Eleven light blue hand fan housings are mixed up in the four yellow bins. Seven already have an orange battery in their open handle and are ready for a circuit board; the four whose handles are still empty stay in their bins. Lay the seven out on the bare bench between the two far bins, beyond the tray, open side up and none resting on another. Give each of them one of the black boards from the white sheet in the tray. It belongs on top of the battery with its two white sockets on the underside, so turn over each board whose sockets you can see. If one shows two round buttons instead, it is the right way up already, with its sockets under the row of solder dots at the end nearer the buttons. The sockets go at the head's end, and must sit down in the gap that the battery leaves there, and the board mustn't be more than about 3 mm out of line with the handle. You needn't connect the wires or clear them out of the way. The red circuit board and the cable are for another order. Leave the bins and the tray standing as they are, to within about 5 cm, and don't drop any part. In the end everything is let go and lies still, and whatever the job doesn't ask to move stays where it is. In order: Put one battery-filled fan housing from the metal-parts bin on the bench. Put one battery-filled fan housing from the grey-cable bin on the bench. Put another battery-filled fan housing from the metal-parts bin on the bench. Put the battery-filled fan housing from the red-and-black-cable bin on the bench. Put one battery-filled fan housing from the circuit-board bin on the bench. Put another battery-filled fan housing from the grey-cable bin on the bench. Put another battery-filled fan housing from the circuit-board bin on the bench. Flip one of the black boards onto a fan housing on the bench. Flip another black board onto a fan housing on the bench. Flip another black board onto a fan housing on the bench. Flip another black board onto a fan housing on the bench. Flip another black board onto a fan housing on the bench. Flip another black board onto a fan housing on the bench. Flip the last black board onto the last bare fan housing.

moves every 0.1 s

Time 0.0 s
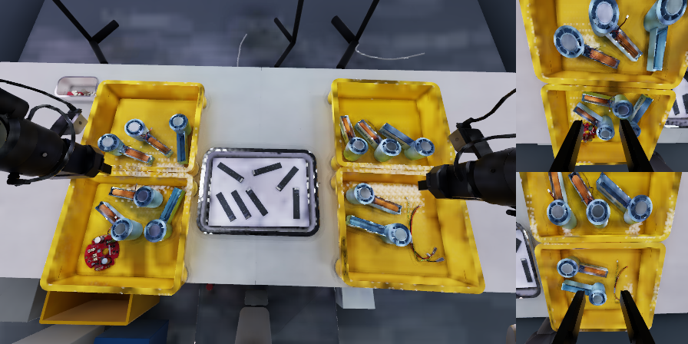C574 R598615275501599512600499494046e595573207 L403619284503600504600497504045e384562220

R500501502500503500500 L502502503501497500500
R499502504500506500500 L504503506502494500500
R497505513498519501500e505497515 L513511521507483502500e504505509
R496508521497531502500e504498525 L521517535512472504500e513514515
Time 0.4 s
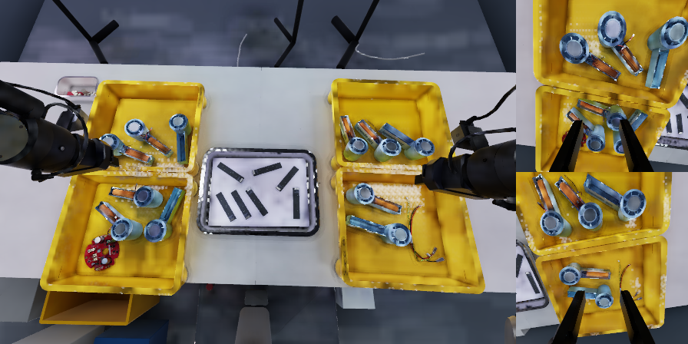C574 R597616278503599510596500473046e595573211 L406622291498599512597499525045e387565223

R496510529498539502500 L528522543514465507500
R494512532498545503500 L532526549515460508500
R491512533499546505492e489504537 L532524544512464509494
R493512533499545504492 L529520538509468510494
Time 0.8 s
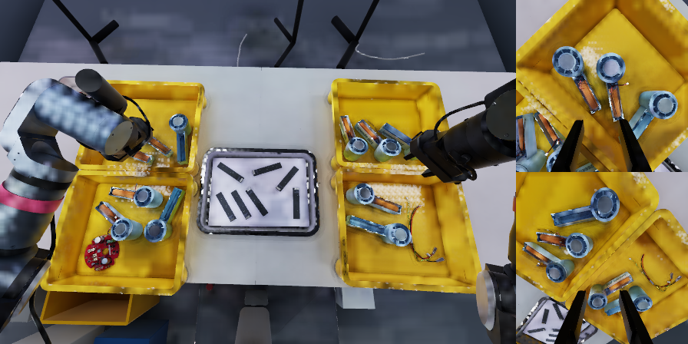C574 R595621291503600505557503418041e592575226 L416632309473593524567500574042e404577235

R493513534500546504495 L520513526506480507500e534509531
R491512534501546505500 L513507514502491504500e518501519
R492512534502546505500e487497529 L502503506501496502500
R492512534502546505500e489495527 L503501502
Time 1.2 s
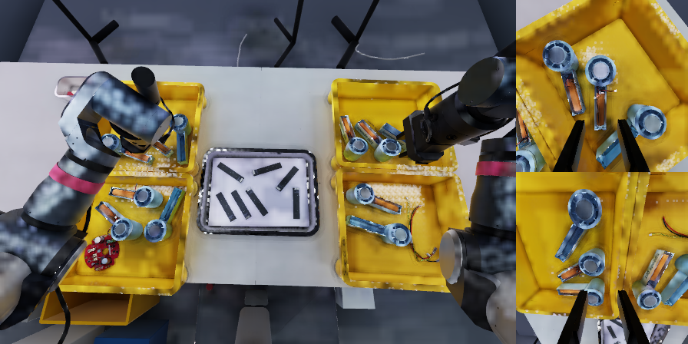C574 R593627305500600506488506401038e583576239 L421634315465591524556500583040e413579243

R495512533502545504500
R492512534503546504500
R492511532504544503500
R492510531504541502500
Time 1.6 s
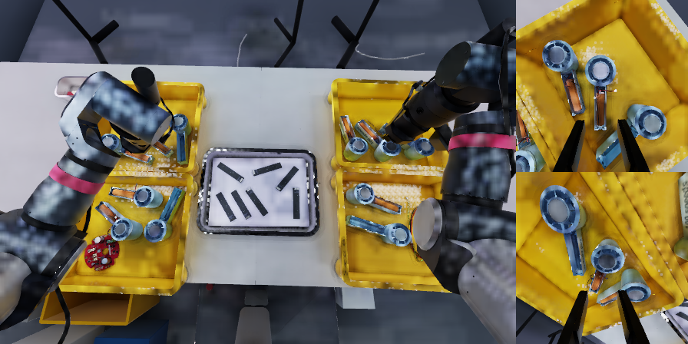C574 R591632319502599510428508431038e575575250 L421635315465591524556500583040e413579242

R494508522502529501500
R495505515502519501500
R498502507501510501500
R498501502 Le496497503
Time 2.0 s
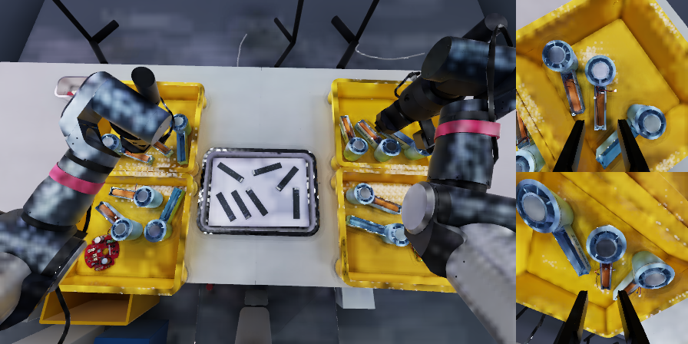C574 R590634324503599512413509451038e571573254 L421635315466591524556500583040e413579243

Le496496503
hold
hold
hold
L500503501
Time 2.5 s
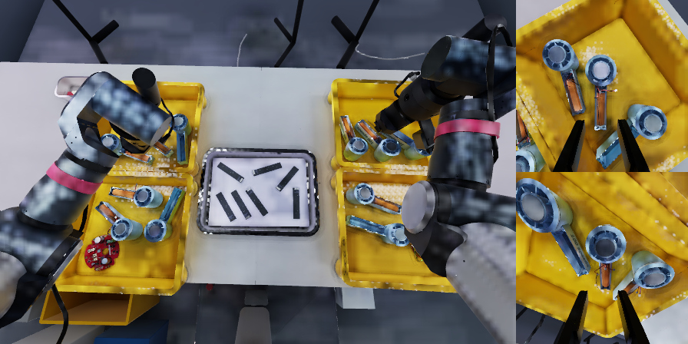C574 R590634324503599511413508451038e571573255 L421635315466591524556499583040e412579243

L499507500500502501500
L499521499
L499533498
L500534497
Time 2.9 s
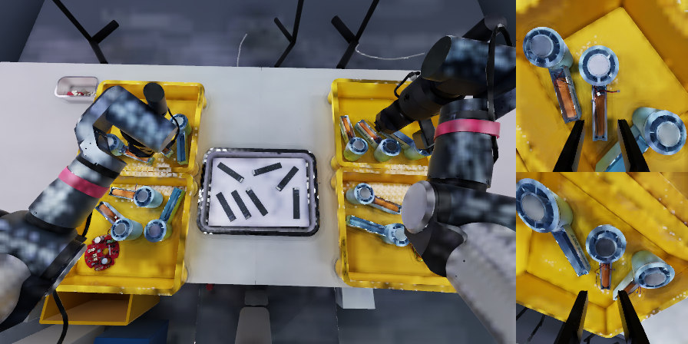C574 R590634324503599511413508451038e571573255 L420644315465590525557500582040e413580242

L500531498
L500521498
L500511499
L500504500
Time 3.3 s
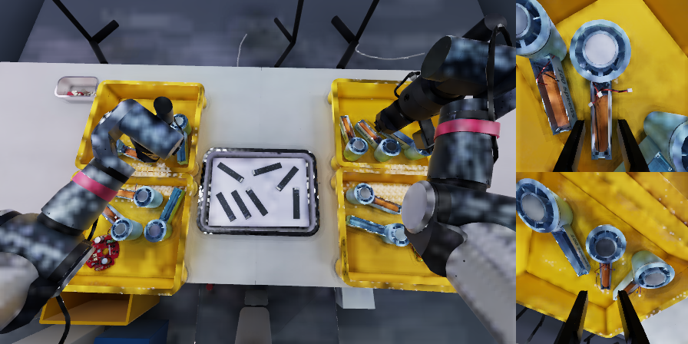C574 R590634324503599511413508451038e571573255 L420652315465591524557500582040e415581242

hold
L501500500500500500461
L501500500500500500461
L501500500500500500476
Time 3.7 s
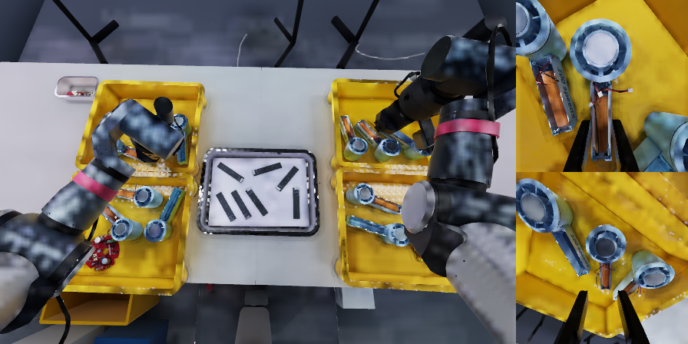C574 R590634324503599511413508451038e571573255 L420652315465590524557500582026e415581242

L501500500500500500476
L501500500500501500476
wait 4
L500492500
L500484500
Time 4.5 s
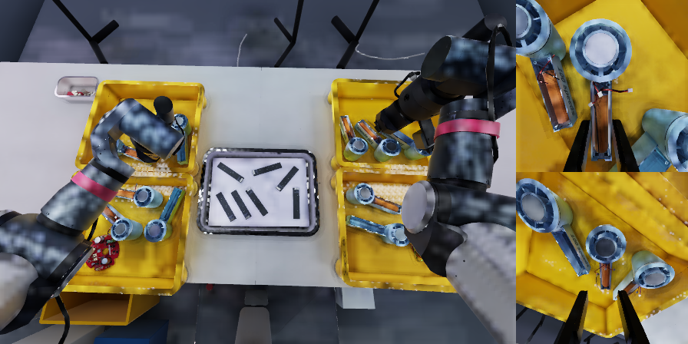C574 R590634324503599511413508451038e571573255 L421650315466591525558500581026e415581242

L510467504500503500490
L520454506501506501490
L540455514503513501490
L553463515503518502490
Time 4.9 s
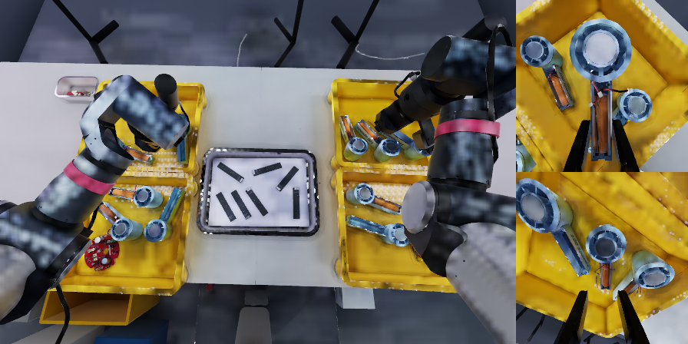C574 R590634324503599511413508451038e571573255 L433634317468590530569500573026e416579246

L562479516503519502490
L562492517503520502490
L563498516503520502490
L562498516504520502490
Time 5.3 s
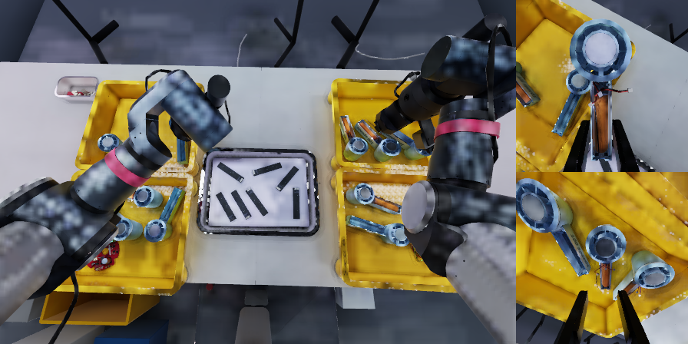C574 R590634324503599511413508451038e571573255 L459630324476587543587500549026e427578253

L563499516504520502490
L562499516504519502490
L563498516504520501490
L562498516504520501490
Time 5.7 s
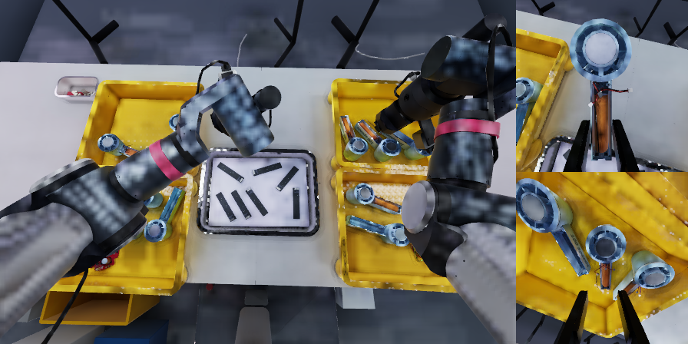C574 R590634324503599511413508451038e571573255 L486630330489584553598500521026e440576259

L557499515503518501490
L553499514503516501490e528483517
L535505510502511501490e519485513
L520510507502507501490
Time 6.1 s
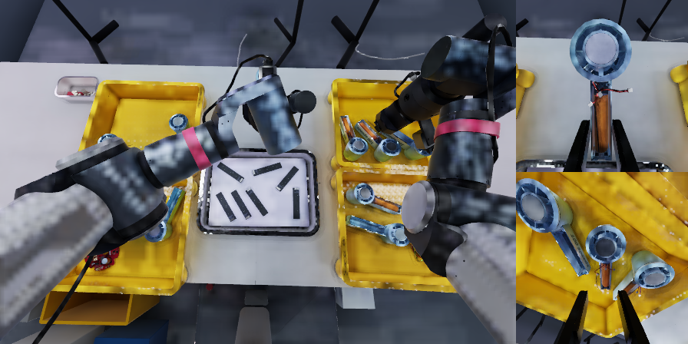C574 R590634324503599511413508451038e571573255 L505631335500582557600500500026e450571264

L507510503
L503505501
L501502501
Le498496505
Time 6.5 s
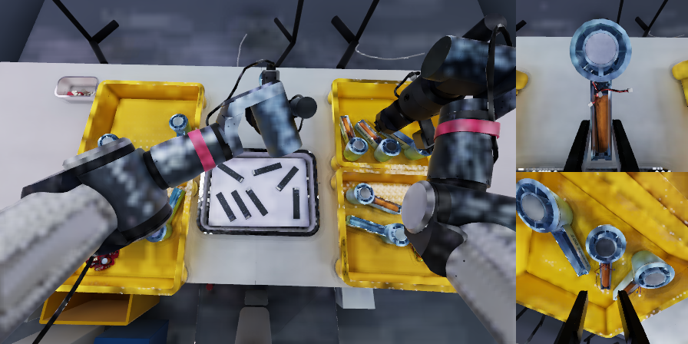C574 R590634324503599511413508451038e571573255 L506634335501582557600500499026e452570264

Le498495505
L498498503
L499499502
hold
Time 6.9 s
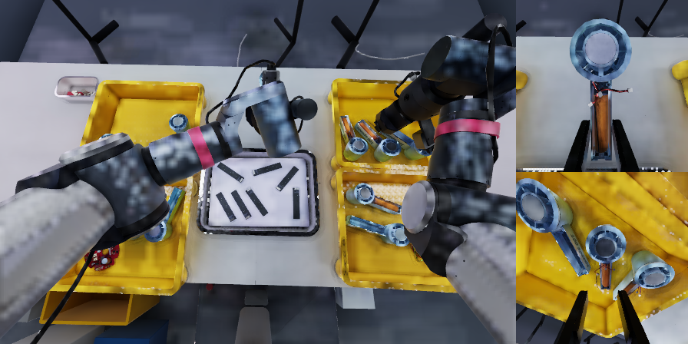C574 R590634324503599511413508451038e571573255 L506634335500582557600500499026e452569265

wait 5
R499504499 L500503498
R498508498 L500507496
R499521498 L499521496
R500532498 L499532498
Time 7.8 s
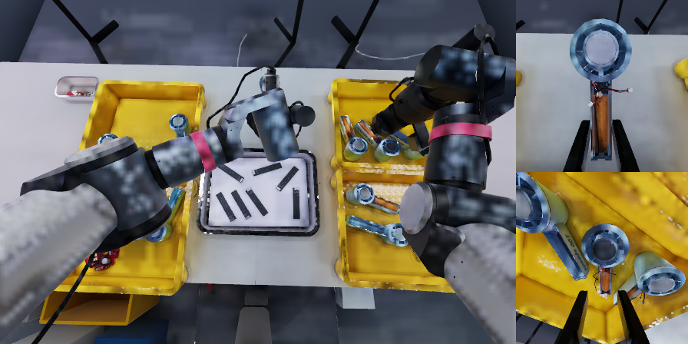C574 R590640324503599512413509452038e570573255 L506639335501582558600500499026e453570264

R499533497 L498533498e513499498
R499529499 L499529498e514497499
R500519500 L499518501
R500511499 L500512500
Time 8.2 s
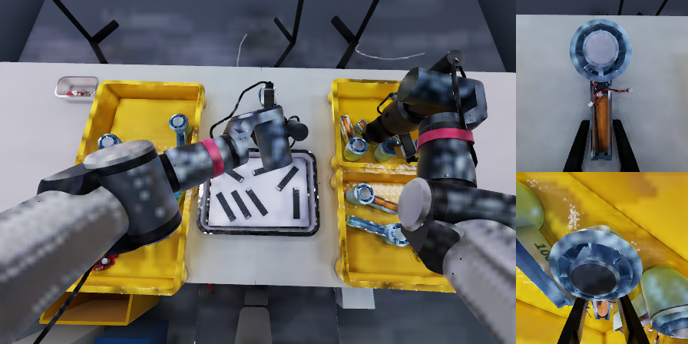C574 R589650324503599511413508452038e569572256 L506650334500582557600500499026e458569263

R501504501 L500507502
L500504502
R501499501500498499463 L500503502
R502499500500498499463 L500502501
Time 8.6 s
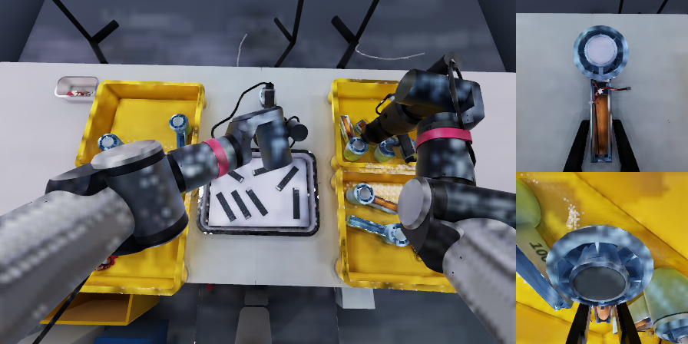C574 R589651324503599511413508451026e569572256 L506651335500582558600500499026e461569262

R502499500500499500476
R501499500500500500476 Le499496504
R502499500500500500476 L499501500500500500514e499496504
R502499500 L500501500500500500508
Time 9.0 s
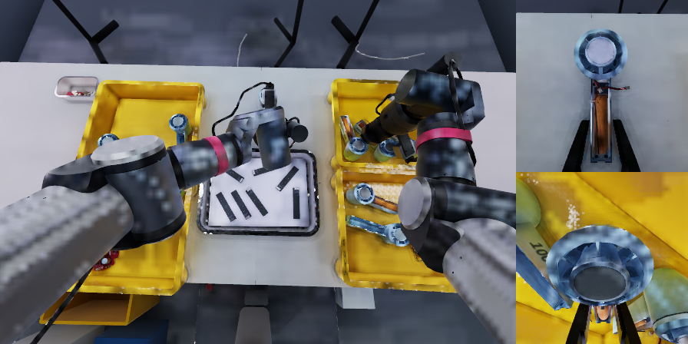C574 R589651324503599511413508451026e569572256 L506651335500582557600500499030e461568263

R501491500 L500501499500500500505
R501483500500499499490
R493467502500491499490 L500496499
R485455501499483499490 L499491499
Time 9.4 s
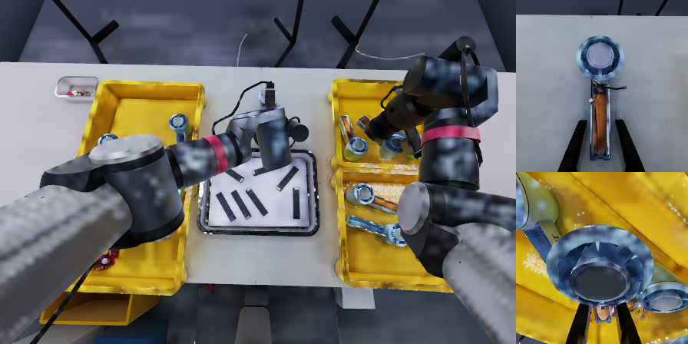C574 R587641324503599510418508443026e569573255 L506650335501582558600500499033e459567264

R473458504499471498490 L497478499
R465468503498461497490 L497467499499499500500e475491516
R460483504498457496490 L484470496497494499500e472491515
R459493506499456495490 L472476493496491500500
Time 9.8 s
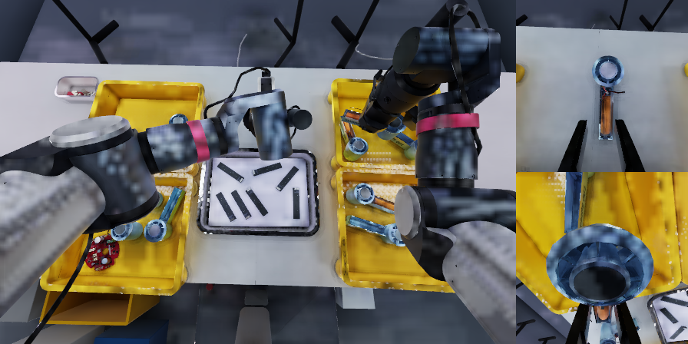C574 R572630325502600509462509408026e568573256 L502638334497583555600500505033e449565269

R458498504499455495490 L452489487493484500500
R457498504500455496490 L441497483492480498500
R457499504501456496490 L433501481491478498500
R457499505501456495490 L433500481490478497500
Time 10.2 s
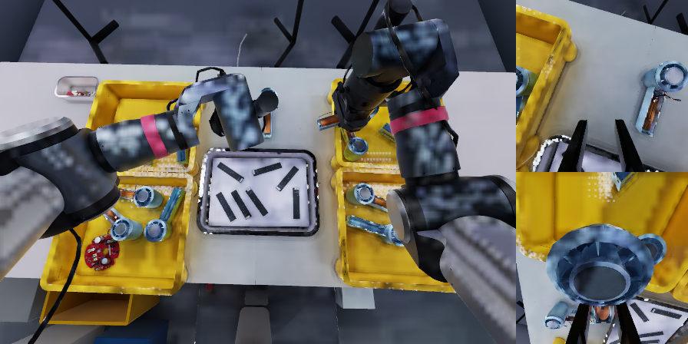C574 R554630327502599510529509405026e565572258 L477636327485590542594500534033e431566268

R456499505502455496490e497494508 L433499481491478496506
R457499505503455496490e498493508 L432498481492477496506
R461499504504456496490 L433499480492477495500
R458498505504455497490 L433499481492477494500e459500477
